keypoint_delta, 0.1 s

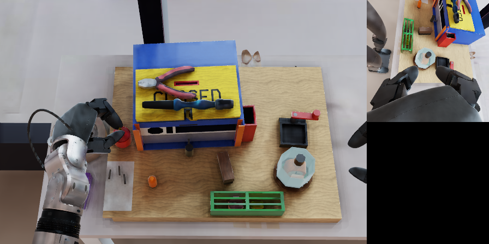R 261 704 289, -63 74 25, 2 -31 95, 30, tips -12 57 127, -12 95 125, -47 34 57. L -131 810 387, 81 57 17, -15 -8 98, 5, tips 21 72 117, 25 83 122, 51 33 44. Camera 892, -1 89 45, 100 1 0

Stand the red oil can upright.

R500500500500502494500498506t500501500i500500500 L499501500501499495499499505i500500500
